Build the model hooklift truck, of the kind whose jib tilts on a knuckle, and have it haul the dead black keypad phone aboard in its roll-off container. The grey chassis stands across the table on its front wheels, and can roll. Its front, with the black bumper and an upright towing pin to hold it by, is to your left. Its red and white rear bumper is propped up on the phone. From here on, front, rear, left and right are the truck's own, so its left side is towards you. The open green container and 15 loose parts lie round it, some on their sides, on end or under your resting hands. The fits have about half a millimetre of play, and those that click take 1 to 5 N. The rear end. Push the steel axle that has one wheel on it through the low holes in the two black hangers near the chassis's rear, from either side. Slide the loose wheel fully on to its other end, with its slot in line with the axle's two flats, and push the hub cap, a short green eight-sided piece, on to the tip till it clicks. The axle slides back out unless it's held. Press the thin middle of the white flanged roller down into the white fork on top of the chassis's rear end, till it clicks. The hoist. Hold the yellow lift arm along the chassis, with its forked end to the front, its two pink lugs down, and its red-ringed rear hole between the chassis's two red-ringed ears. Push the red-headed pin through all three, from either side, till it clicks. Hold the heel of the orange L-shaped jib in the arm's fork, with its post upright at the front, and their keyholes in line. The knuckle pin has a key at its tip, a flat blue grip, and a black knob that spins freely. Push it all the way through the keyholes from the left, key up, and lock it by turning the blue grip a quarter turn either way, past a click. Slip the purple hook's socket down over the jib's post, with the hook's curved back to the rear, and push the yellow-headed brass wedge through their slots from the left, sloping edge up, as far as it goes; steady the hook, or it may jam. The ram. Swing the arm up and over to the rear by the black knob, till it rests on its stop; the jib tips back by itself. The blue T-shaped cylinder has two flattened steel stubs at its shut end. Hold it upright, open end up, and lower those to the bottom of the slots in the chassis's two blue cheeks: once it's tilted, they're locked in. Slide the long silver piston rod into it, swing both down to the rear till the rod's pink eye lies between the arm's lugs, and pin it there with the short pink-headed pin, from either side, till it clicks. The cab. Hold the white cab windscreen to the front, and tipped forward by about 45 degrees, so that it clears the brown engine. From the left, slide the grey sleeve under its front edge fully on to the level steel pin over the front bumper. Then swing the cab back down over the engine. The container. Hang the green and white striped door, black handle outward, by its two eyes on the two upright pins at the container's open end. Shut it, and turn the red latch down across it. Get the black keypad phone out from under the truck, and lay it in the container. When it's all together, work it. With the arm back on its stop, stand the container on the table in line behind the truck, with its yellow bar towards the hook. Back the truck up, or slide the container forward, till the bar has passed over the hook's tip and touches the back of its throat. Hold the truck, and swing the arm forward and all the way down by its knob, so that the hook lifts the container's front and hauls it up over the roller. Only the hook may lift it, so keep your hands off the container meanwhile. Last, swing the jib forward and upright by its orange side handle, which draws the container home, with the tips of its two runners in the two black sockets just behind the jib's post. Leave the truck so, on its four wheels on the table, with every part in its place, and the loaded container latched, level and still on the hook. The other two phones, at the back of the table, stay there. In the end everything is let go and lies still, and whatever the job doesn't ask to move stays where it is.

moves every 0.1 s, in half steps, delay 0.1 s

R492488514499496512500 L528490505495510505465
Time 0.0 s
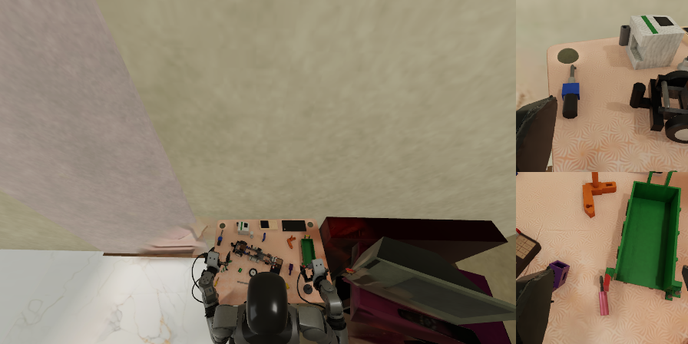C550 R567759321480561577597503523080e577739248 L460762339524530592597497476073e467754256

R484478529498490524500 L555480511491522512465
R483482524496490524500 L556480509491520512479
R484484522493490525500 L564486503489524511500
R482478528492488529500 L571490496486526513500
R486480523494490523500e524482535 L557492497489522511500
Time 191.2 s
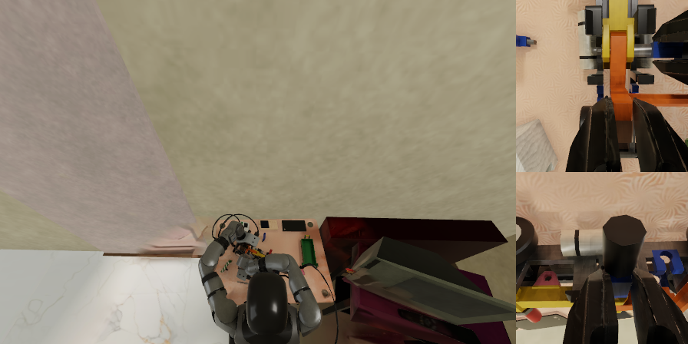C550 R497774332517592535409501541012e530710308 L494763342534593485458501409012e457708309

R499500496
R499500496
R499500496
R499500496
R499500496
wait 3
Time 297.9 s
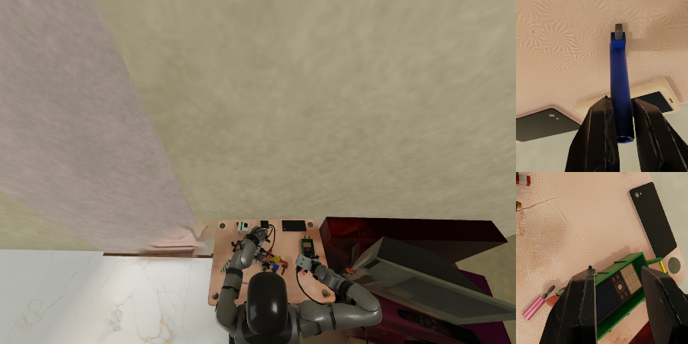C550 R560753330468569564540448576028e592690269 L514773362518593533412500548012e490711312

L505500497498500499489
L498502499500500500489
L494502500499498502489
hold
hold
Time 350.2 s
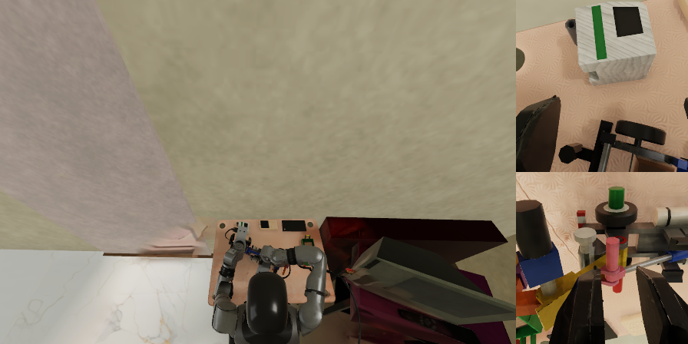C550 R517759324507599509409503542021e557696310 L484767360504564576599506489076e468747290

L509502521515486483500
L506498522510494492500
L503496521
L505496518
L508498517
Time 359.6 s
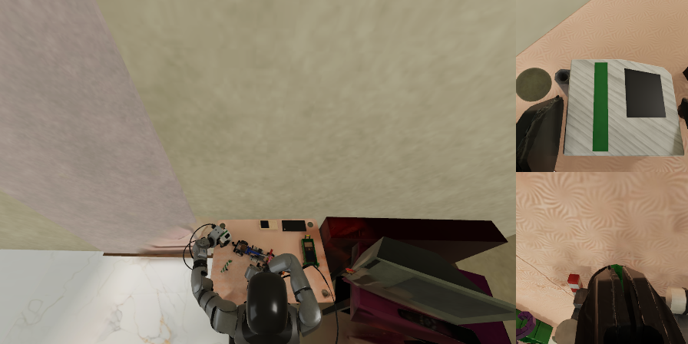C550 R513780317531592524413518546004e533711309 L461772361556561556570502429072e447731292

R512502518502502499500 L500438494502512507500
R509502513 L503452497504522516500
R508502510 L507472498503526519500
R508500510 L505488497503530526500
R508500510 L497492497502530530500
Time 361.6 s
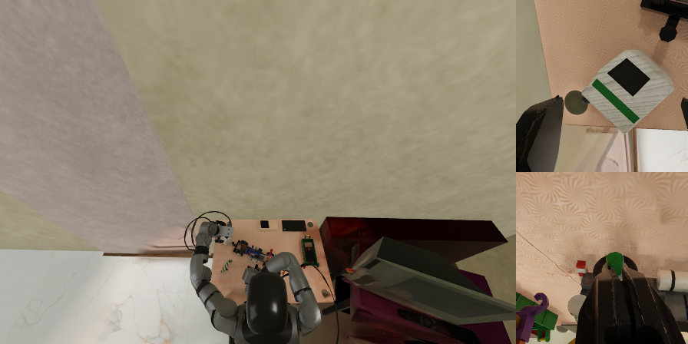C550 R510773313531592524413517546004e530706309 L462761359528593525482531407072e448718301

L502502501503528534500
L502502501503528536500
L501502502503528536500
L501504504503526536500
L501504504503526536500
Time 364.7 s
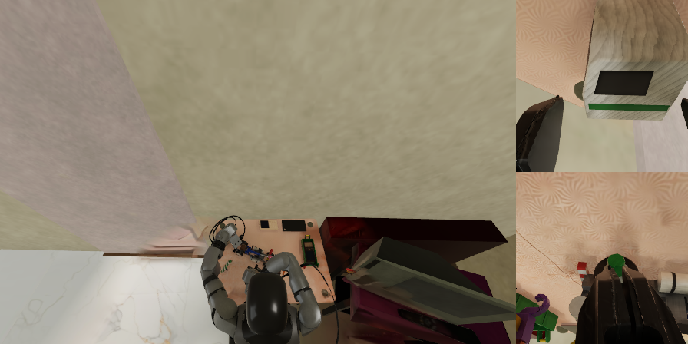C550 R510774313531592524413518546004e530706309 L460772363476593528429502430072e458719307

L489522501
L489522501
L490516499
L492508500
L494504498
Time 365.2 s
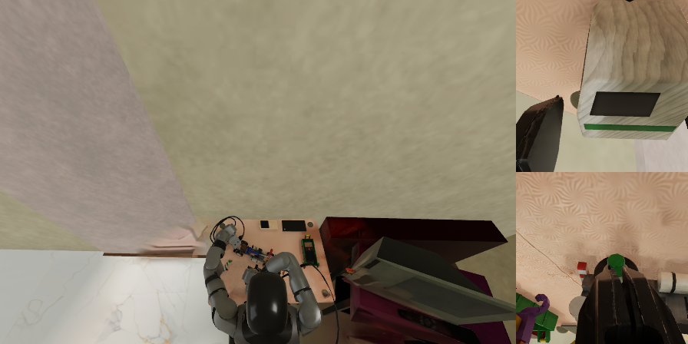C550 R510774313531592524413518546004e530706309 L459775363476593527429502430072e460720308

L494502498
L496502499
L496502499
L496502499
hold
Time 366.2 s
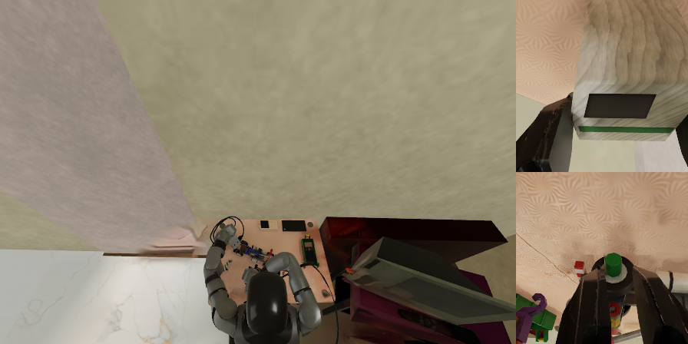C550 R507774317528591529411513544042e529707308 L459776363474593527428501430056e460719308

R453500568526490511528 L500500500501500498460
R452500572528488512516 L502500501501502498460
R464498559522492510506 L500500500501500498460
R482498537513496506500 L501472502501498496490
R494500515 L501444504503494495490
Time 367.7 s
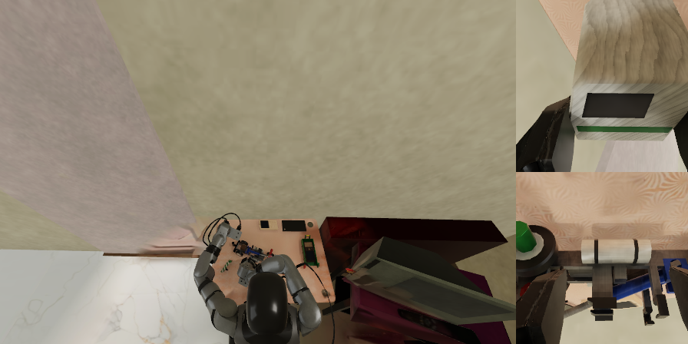C550 R500774328520588544408501540064e526708307 L460763366492590543468538413056e450720302

L511472505518470463490
L510472503518470463490
L510474503517470461490
L510474501517470461490
L508474500517472461490
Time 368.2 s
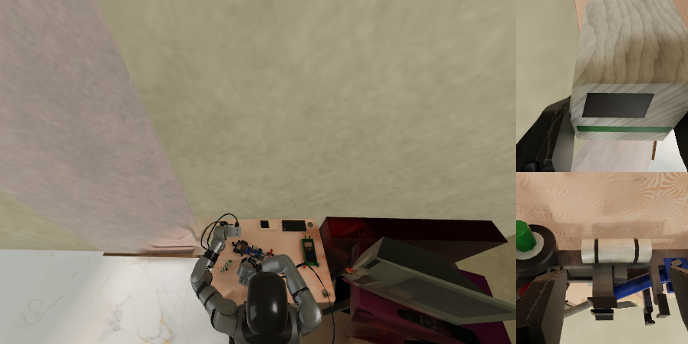C550 R500774328520588544408501540064e526708307 L463761365503586551499551414056e447724298

L507474498515472460490
L507474498515472460490
L507474498513472460490
L507476496513474460490
L508478494511474459490e503532480
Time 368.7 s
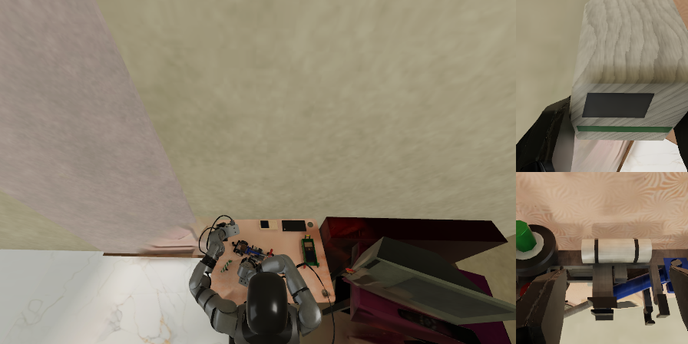C550 R500774328520588544408501540064e526708307 L464759363514580558532552421056e446729293

L506478491511474458490e506534479
L504476493511474459490
L498474491510474461490
L505480489509478459490
L504482486507478458490
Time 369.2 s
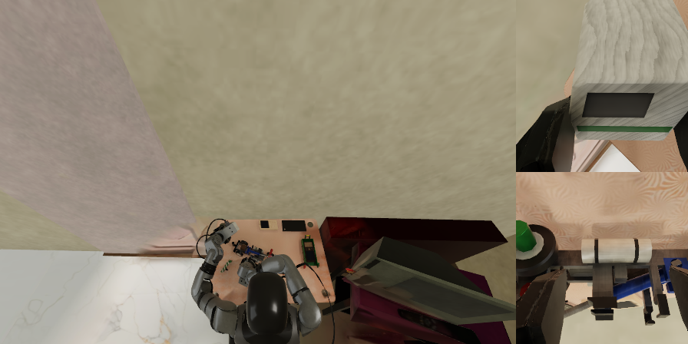C550 R500774328520588544408501540064e526708307 L465758360525572565561540432056e447735289

L502482486505478458490
L503484482505480458490
L503488480503480457490
L504488478503482457490
L504488478503482457490
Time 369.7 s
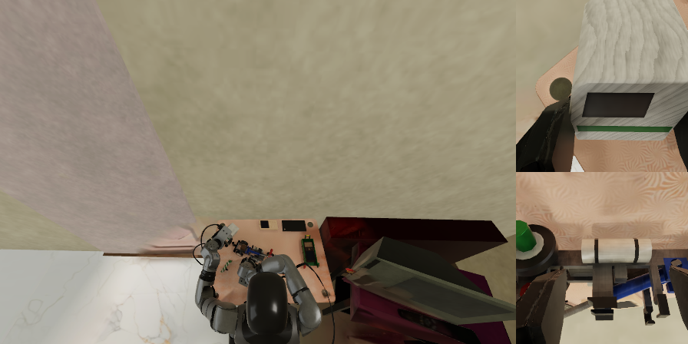C550 R500774328520588544408501540064e526708307 L467757356537561570582514445056e451743283

L502490476501484457490
L505492474499484456490
L503494472499486458490
L506496471497488458490
L506496469497490458490
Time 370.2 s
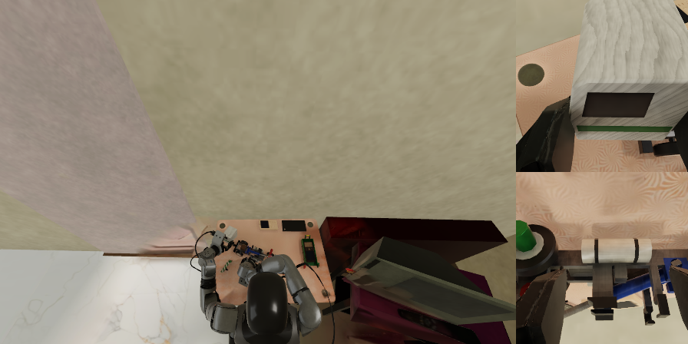C550 R500774328520588544408501540064e526708307 L467758350545550574589484457056e456748278

L509498467497490456490
L508502463495492457490
L508502463495492457490
L508502461495494457490
L510502461495496457490
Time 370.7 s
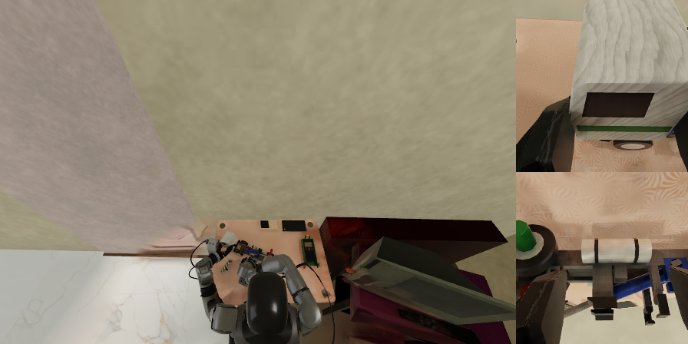C550 R500774328520588544408501540064e526708307 L468760344552539576583455466056e461751273

L509508459496498462490
L511510459494500467490
L511510466496500476490
L516508479500502485490
L520510489502504492490
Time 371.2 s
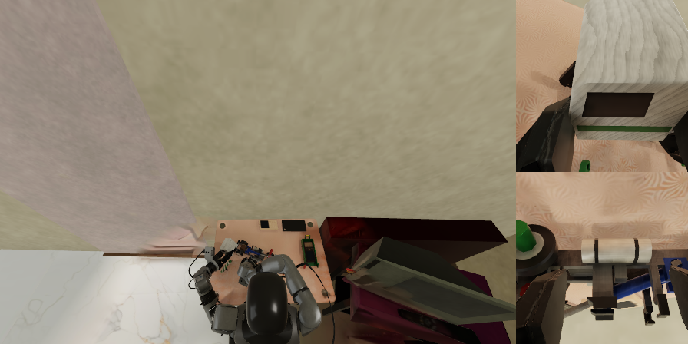C550 R500774328520588544408501540064e526708307 L469763337556531577572437473056e464753268

L521510493503504497490
L521510493
L521512493
L519514493
L519514493
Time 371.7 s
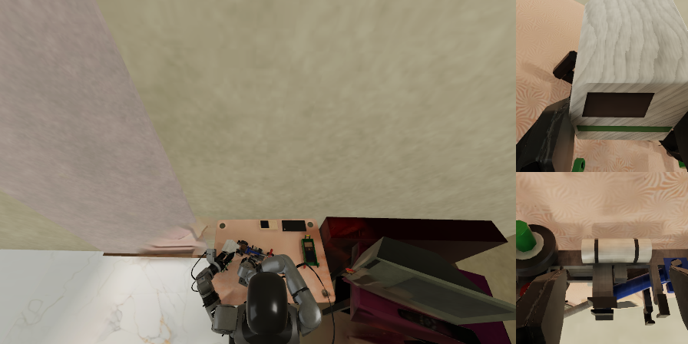C550 R500774328520588544408501540064e526708307 L471766337556529577571435473056e467754267

L515508492
L510502492
L508500494
L508500494
L508500494
L510500494
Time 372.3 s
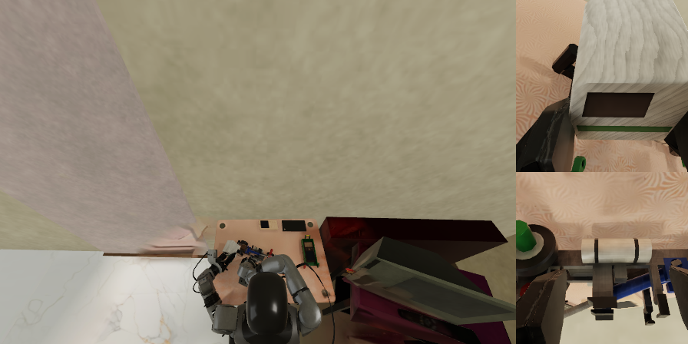C550 R500774328520588544408501540064e526708307 L472767337557530577571435473056e468754266

L507498496
L505496497
L504496499
hold
hold
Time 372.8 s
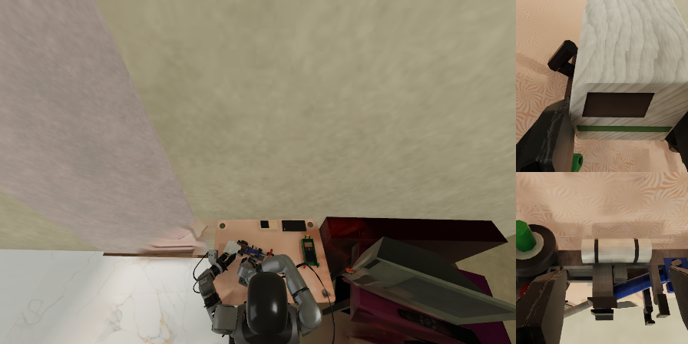C550 R500774328520588544408501540064e526708307 L472767336557530576571436471056e468754266

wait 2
R500512506 L503500503
R503522513 L505500505
R504524518 L504502507501502498490
R500520515 L504502507
R499512510 L503502505
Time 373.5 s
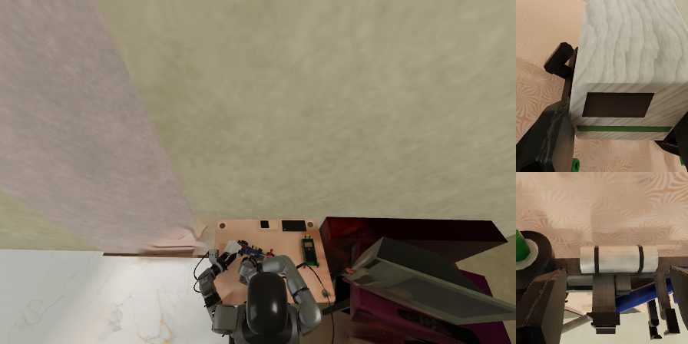C550 R501778330521588543409501541064e527711306 L473767337558529576571436470056e468754266

R498510508 L501500504
R498512506
R500514506
R502514507
R500512506
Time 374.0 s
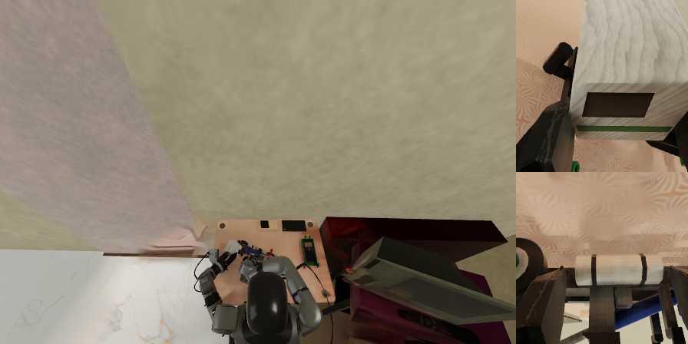C550 R501781332520588543409501541064e527713306 L473767337559529576570435470056e468754266

R499506504
hold
hold
hold
R498500499501498498460
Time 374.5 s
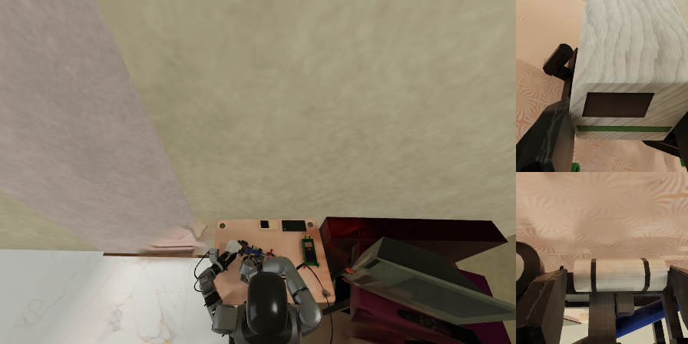C550 R501782332520588544409501540059e527713306 L473767338559529576570435470056e468754267

R498500499500500500460
R500500500500500500460
R500500500500500500460
R500500500500500500460
hold
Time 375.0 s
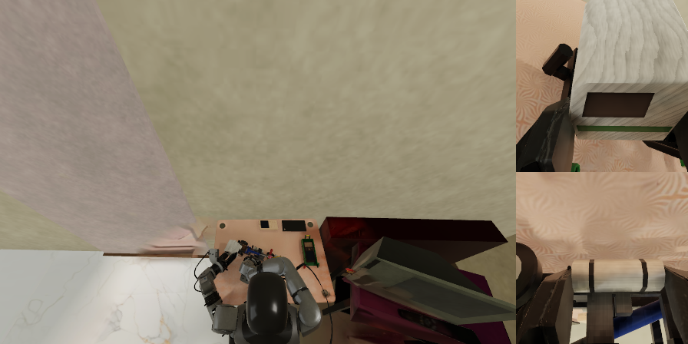C550 R501782332520588544408501540054e527714306 L473767338559529576570436470056e468754267

hold
hold
hold
hold
hold
L498500499
L498502501498500501490
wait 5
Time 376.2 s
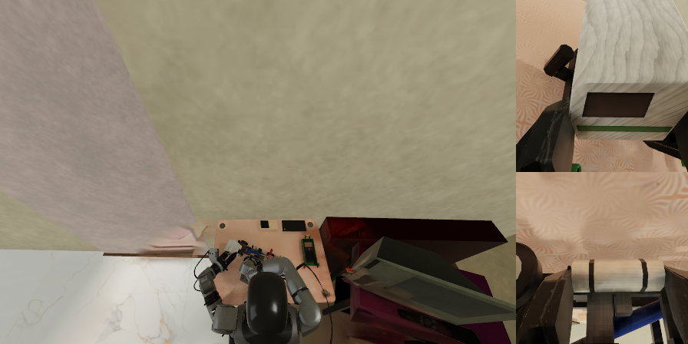C550 R501782332520588544408501540054e527714306 L473767338558530575571436471056e467754267

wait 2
L499500502
L501500504
L502500507
L502500507
L504500509
L505498512
L504498509
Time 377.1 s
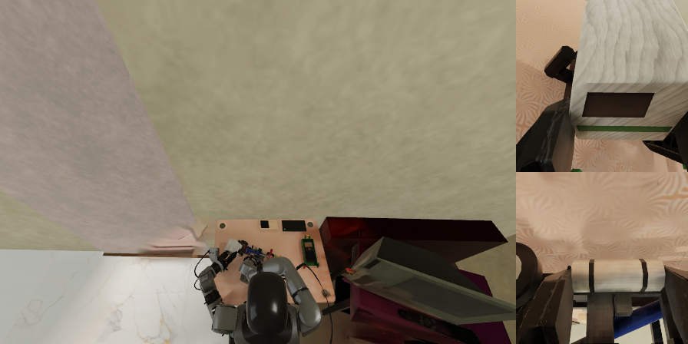C550 R501782332520588544409501541054e527714306 L474767339559530575570435471056e467754268

L502500507
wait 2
L503500505
L504500509
L505500514
L505500514
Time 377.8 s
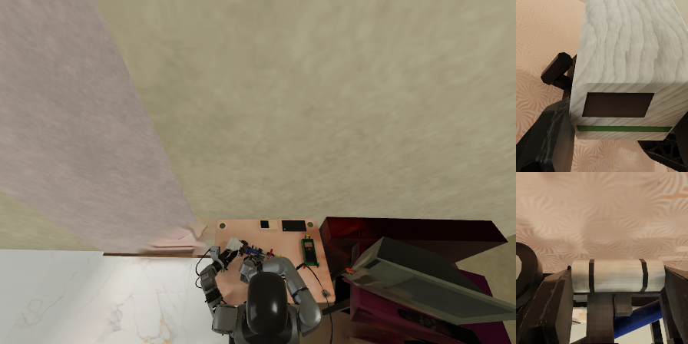C550 R501782332520588544409501540054e527714306 L475767341559530575570435471056e468754270

L504502516
L504502516
L504500516
L505500514
L505500514
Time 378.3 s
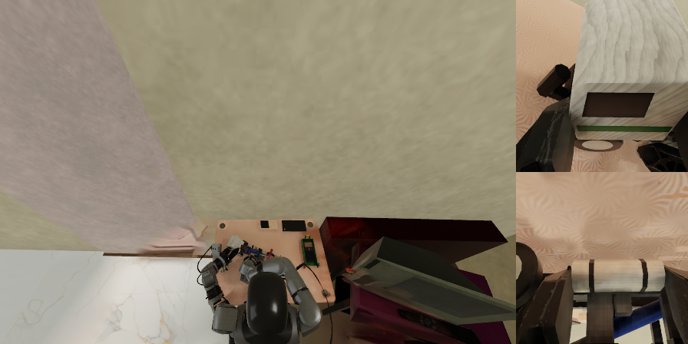C550 R501782332520588544409501541054e527714306 L476767344559529575570435470056e468754272

L505500518
L500500500500500500490
R497500497 L500500500
R495498497
R497500497
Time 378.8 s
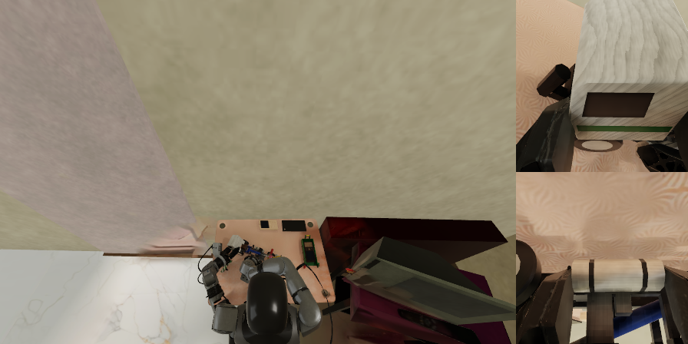C550 R502782333521587544409501541054e527714306 L477767344560529575569435470056e468754273

hold
L498500499
L497500497
L497500495
L497500495502502501490
L497500495
hold
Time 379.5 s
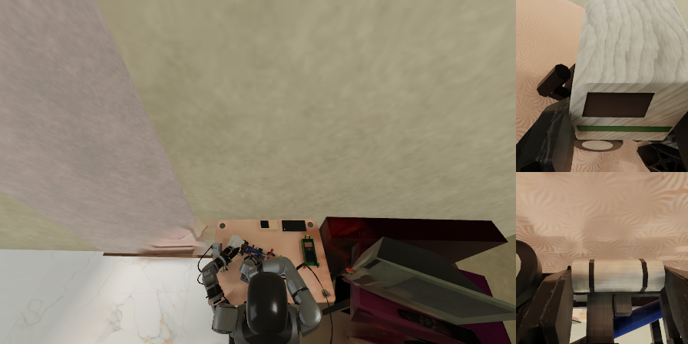C550 R501782333520587544409501541054e527713306 L476767344560530575570435470056e468754273

hold
hold
hold
hold
hold
L500500500
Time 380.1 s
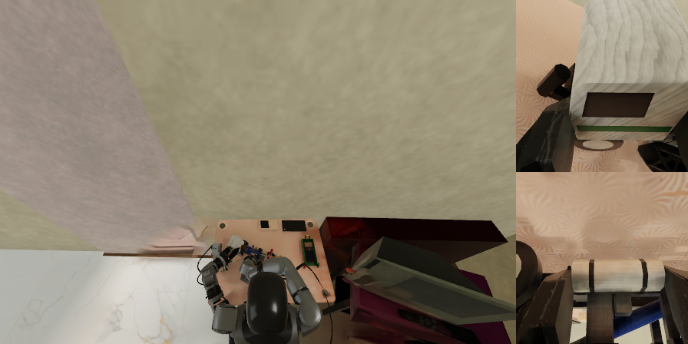C550 R501782332520588544409501540054e527713306 L476767344560529574570435469056e468754272

L498498501
hold
hold
L499500504
L500498506
L500498506
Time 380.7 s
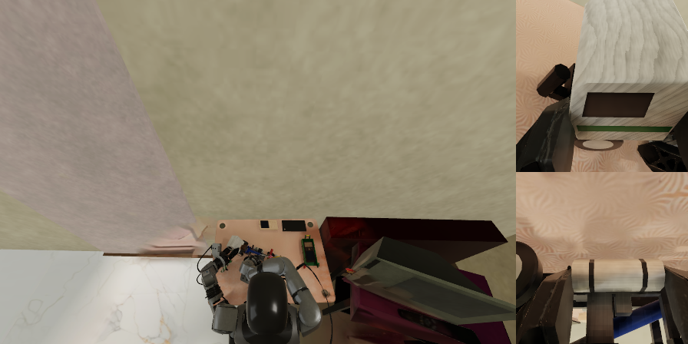C550 R501782332520588544409501541054e527714306 L476767344561529574569435469056e467754272

L502500509
L503498511
L505498514
L500500500500500500490
L500500500
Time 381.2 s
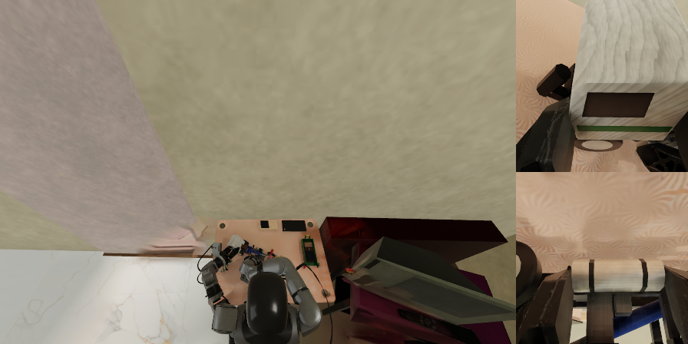C550 R502782333521587544409501542054e527714306 L476767344561529574568434469056e468754273

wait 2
L501500496502500507490
L500500492505500512490
L500500492508500517490
L502500492509500519490
L503498495509500519490
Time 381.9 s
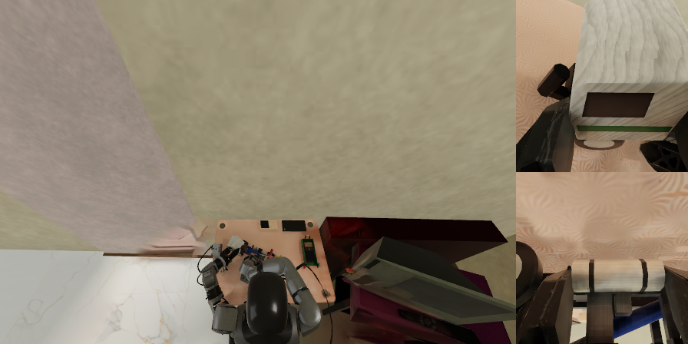C550 R501782332520588544409501541054e527713306 L476767343559530575573440467056e468754271

L503498495509500519490
L503498497505500514490
L501498498504500507490
hold
hold
